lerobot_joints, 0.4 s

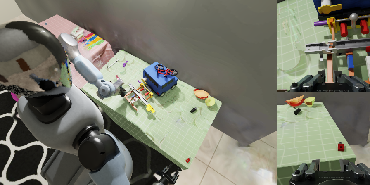R joints -114 23 10 98 57 45 21, 262 -453 37, 90 -4 -44, -6 -100 -3, 38. L joints -11 -50 84 -118 -109 3 -76, 428 127 93, 57 9 -82, -18 -96 -23, 16. Camera -15 -393 1122, 41 36 -84, 67 -75 0
{"right_j1.pos": -114.0, "right_j2.pos": 23.1, "right_j3.pos": 9.6, "right_j4.pos": 98.0, "right_j5.pos": 57.3, "right_j6.pos": 45.0, "right_j7.pos": 20.7, "right_grip.pos": 37, "left_j1.pos": -11.2, "left_j2.pos": -50.1, "left_j3.pos": 83.6, "left_j4.pos": -117.8, "left_j5.pos": -109.1, "left_j6.pos": 3.4, "left_j7.pos": -75.5, "left_grip.pos": 15}

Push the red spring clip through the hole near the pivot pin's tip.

{"right_j1.pos": -115.5, "right_j2.pos": 29.2, "right_j3.pos": 15.8, "right_j4.pos": 95.4, "right_j5.pos": 57.0, "right_j6.pos": 41.8, "right_j7.pos": 16.6, "right_grip.pos": 38, "left_j1.pos": -12.0, "left_j2.pos": -50.4, "left_j3.pos": 84.4, "left_j4.pos": -117.8, "left_j5.pos": -109.3, "left_j6.pos": 3.0, "left_j7.pos": -75.4, "left_grip.pos": 14}
